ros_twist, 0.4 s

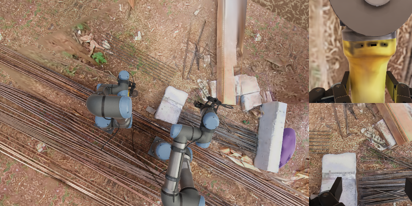R 377 -314 527, 48 -2 -88, 0 -100 2, 88. L 295 261 68, -17 -2 -98, -98 -13 17, 54. Camera 0 1 1686, 20 -2 -98, 45 -89 11

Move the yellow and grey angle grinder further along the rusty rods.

right_twist: {linear: {x: 0.000, y: 0.000, z: 0.000}, angular: {x: 0.00, y: 0.00, z: 0.00}}
right_gripper: {position: 0.088}
left_twist: {linear: {x: 0.033, y: 0.092, z: 0.002}, angular: {x: 0.01, y: -0.02, z: 0.54}}
left_gripper: {position: 0.013}
